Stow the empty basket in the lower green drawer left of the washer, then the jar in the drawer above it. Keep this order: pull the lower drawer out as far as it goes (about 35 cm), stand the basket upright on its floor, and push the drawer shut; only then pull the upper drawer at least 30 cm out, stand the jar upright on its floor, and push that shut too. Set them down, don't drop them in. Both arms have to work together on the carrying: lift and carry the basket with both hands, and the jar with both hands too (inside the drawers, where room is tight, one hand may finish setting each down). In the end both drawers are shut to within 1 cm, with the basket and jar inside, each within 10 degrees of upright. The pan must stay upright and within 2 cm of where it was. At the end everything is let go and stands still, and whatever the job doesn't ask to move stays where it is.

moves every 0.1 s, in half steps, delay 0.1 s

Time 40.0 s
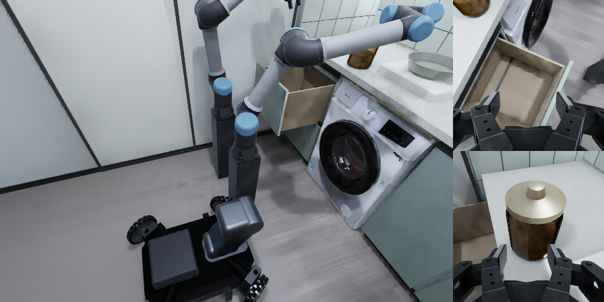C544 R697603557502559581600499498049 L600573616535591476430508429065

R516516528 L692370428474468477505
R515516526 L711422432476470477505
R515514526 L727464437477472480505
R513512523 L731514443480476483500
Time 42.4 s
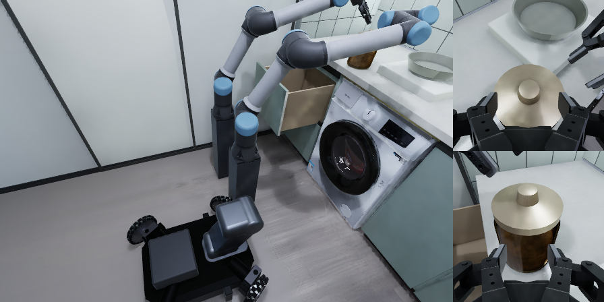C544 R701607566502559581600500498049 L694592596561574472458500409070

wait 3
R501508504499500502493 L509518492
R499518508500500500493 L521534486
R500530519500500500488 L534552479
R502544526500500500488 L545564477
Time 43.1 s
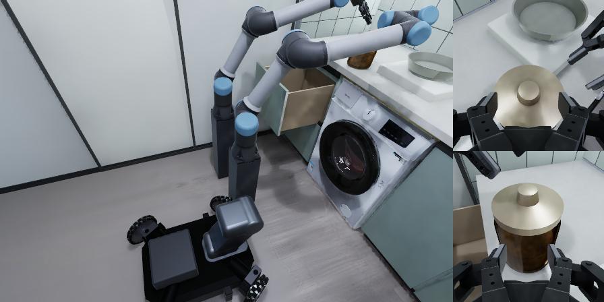C544 R701608567501559581600500498042 L696594595561574472458500409070

R500540532500500500494 L548568476
R499536535500500500494 L547566477
R498524533 L535552482499500502488
R498514531 L525536489499500502488
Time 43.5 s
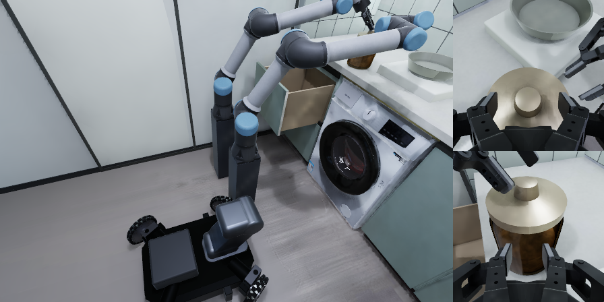C544 R701613570501559581600500498037 L701601593561574472458500409070

R498506527 L513520494499500502460
R498504525 L505510497500500500460
R499502523 L503500499500500500460
R501504521 L500496500500500500460
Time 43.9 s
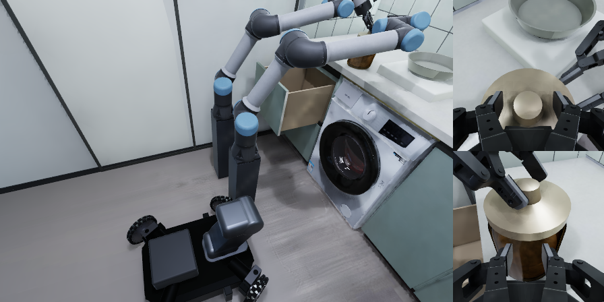C544 R701614574501558581600500498036 L702603592561574472458500409050

R501504515 L500496500500500500460
R501504511 L498498499500500500464
R502502507 L500498500500500500464
R501502504 L501498498500500500464
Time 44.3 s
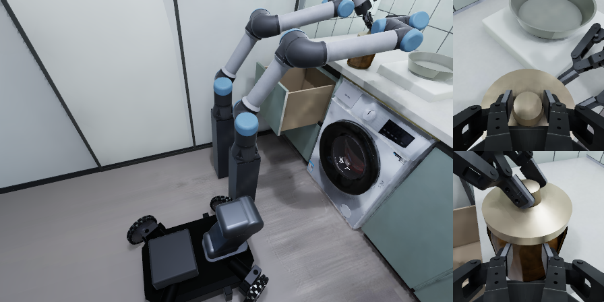C544 R701614575501559581600500498036 L702603592561574472458500409036

R501500504
R501500504
R501500504
hold
R494480504 L494478498
R489460507 L488458498
R453452527 L453448516500502500490
R418448545500502500500 L417446534498504499490
R377456569501504498500 L378454559498506499490
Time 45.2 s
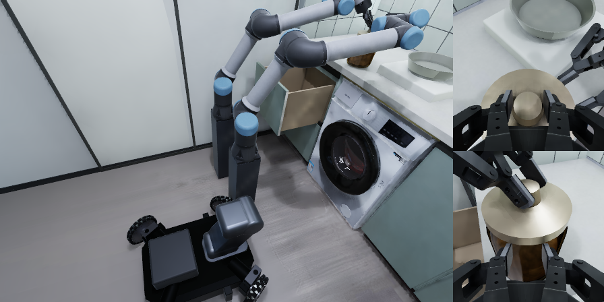C544 R698611576501559581600501498036 L700599593560575472458500409036

R343464588501506498500 L347460576499508497490
R322470600501508498500 L326468589499510497490
R312476607501508498500 L315472596499510497490
R307478610501508498500 L308476598499510497490
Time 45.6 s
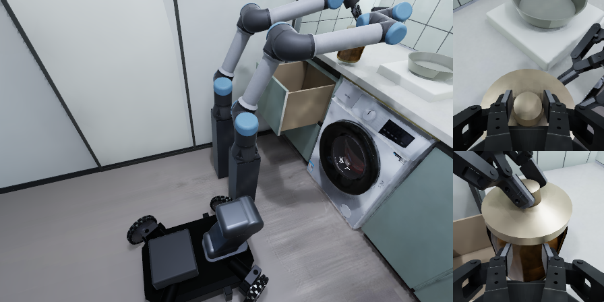C544 R680607587503559581600501495036 L683596603559575470455500411035

R304480611501508498500 L306478599499510497490
R302482610501508498500 L306478599499510497490
R302482610501508498500 L304478598499510497490
R303484608501508498500 L304482598499510497490
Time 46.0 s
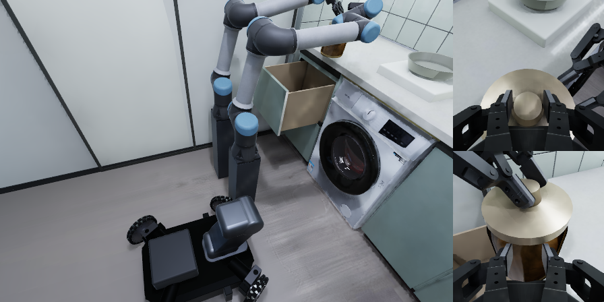C544 R658606600506559580600501491036 L660594616558575468452500412035

R303488608501508498500 L304484598499510497490
R311520603501508498500 L314516593499510497490
R319550599503508499500 L322546589498510499490
R357604578503506499500 L360600568498508499490
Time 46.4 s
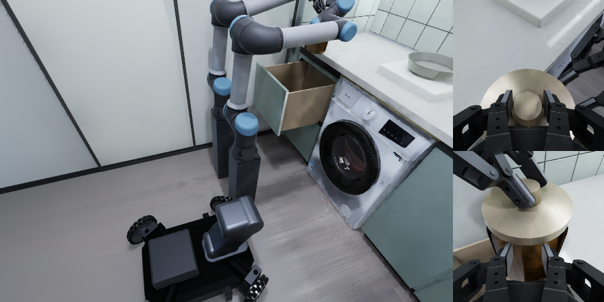C544 R635607613509560580599501488036 L638595629557575466449500414035

R393648558 L394644548499506497490
R434682535 L433678526
R462704521 L461700510
R486716512 L484712503
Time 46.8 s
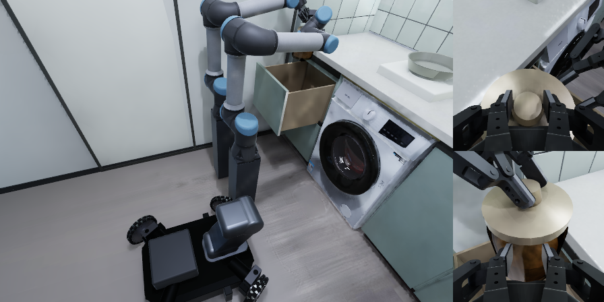C544 R624625619511559580599501486036 L627614635556575465447500415035

R501722511 L500718500
R515724511 L512720502
R525726512 L524722504
R532716512 L530712504
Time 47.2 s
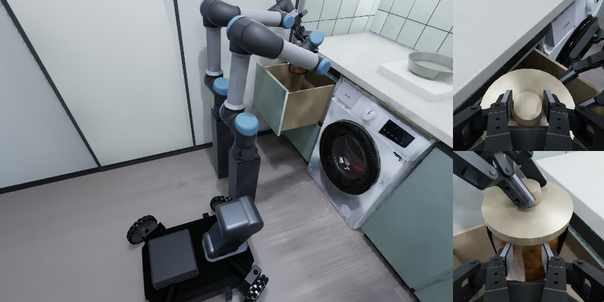C544 R625652620511559580599501486036 L628640637557575465447501415035

R534706513 L532702504
R530672510 L528668503
R527642509 L523638499
R518606502 L516604497
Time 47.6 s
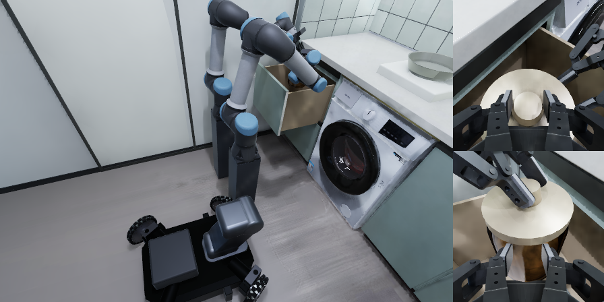C544 R628675622511559580599501486036 L632663638557575465447501415035

R510580495 L510576495
R504562482 L504558493
R500550473 L502546492
R497544459 L500540494
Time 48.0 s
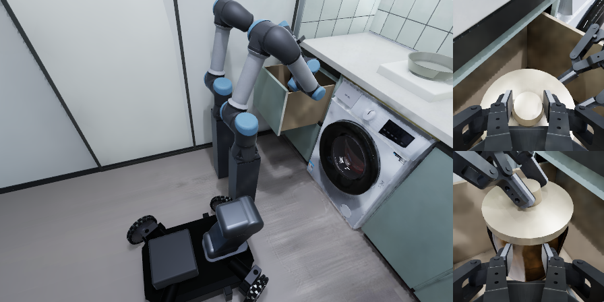C544 R629684621511559580599501486036 L633673638556575465447500415035

R495540450 L499536496
R495518450 L499546496498506499490
R496496454 L499558496498512499490
R495460465 L499592496500522500490
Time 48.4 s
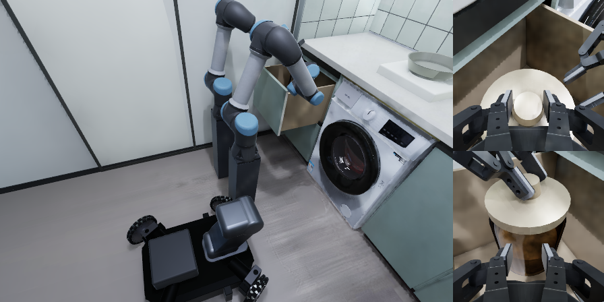C544 R629688616511559580599501486036 L633678638556575463445500416035

R493432475 L497622497501532498490
R491408482501502498507 L496646499501538498490
R491394489501502498507 L496660499499542497490
R492384491501500498510 L496644501499538497490
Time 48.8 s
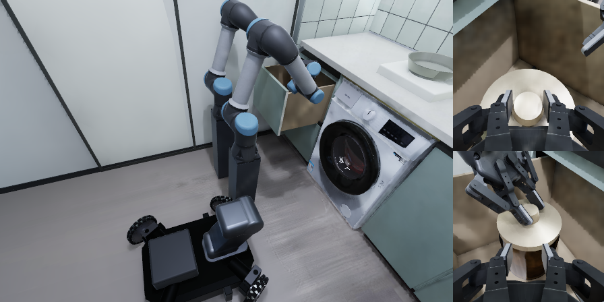C544 R628680613511559580599501486036 L633694637550575456435499424035

R492380493501500498510 L496624501499534497490
R494380494501500498507 L497588501499524497490
R494382494501500498506 L497560501501516498490
R496396494501500498505 L499538502501508498490
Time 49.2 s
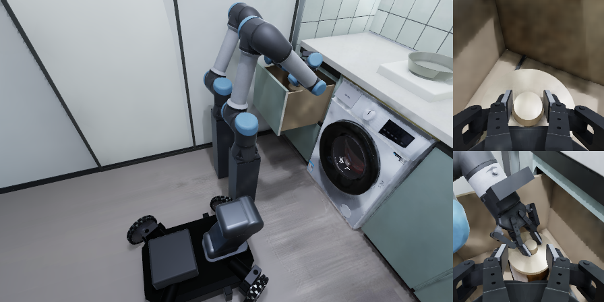C544 R627667613511559580599501486046 L633708637544575450425499434035

R496410494 L499524502
R497436497 L501512503
R499456497 L501506503
R501474498
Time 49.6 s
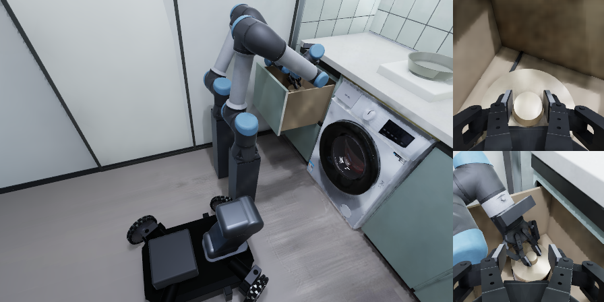C544 R626657612511559580599500486050 L633711637543575449424500435035

R503484499
R503490499
R503492499
R503492499
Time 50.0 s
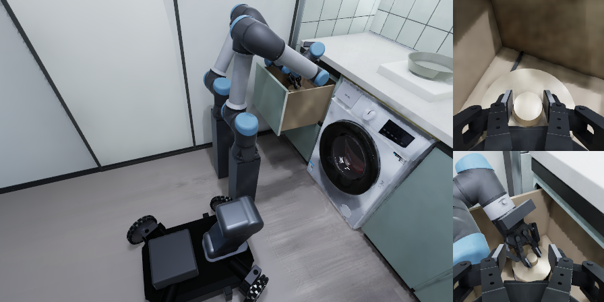C544 R626656612511559580599500486050 L633711637543574449424500435035

R501494498
hold
hold
hold
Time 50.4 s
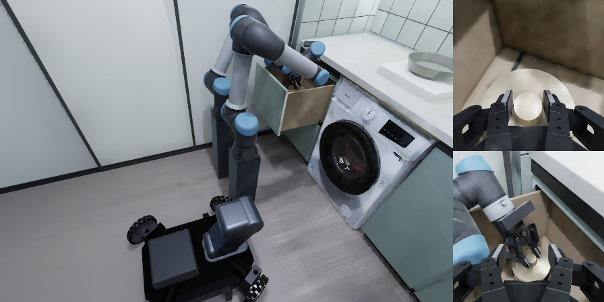C544 R626655612511559580599500486050 L633711637544574449424500435035

hold
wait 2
R486508491497508503500 L500498500500500500525
R470514482492516506500 L500498500500500500525
R439524461486532510500 L500498500500500500525
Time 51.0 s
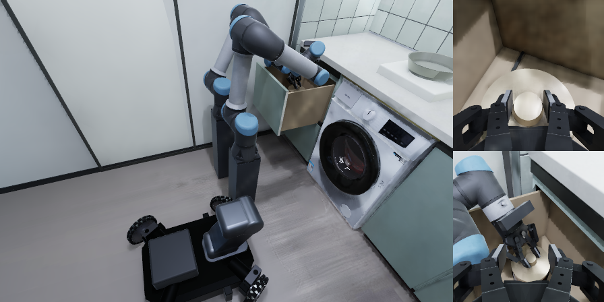C544 R626655612512559580599500485050 L633711637544574449424500435035

R412532446481544515500 L500498500500500500525
R384540429475558519505 L496474505500500500524
R365546416472568522505 L491452510500500500511
R353548408469574524507 L484418518
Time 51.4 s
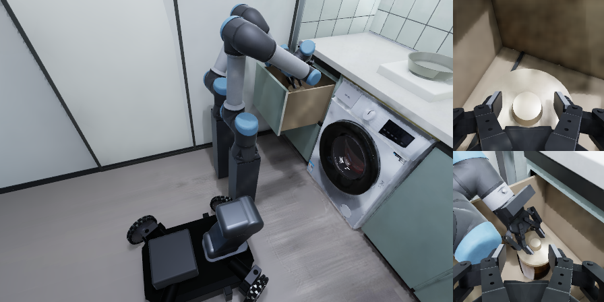C544 R615659605523567571594504466050 L632710637544574449424500435060

R344550403469578524507 L480388523500496500500
R341552400469580526500 L472352529501490503500
R340554398467580525500 L465322531501482503500
R340554396467582525500 L454300531503474505500
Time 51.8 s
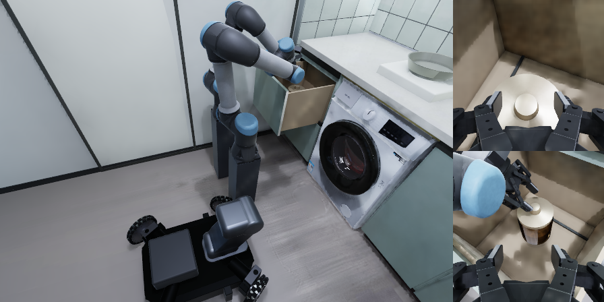C544 R596665594535578551577507437057 L630697640544575450426499433060

R339556395467582525500 L446286531504466506500
R349562396467582525507 L431282530506456508509
R360568400466580527507 L419282530508446509509
R420580428471564524507 L405292528509436511520
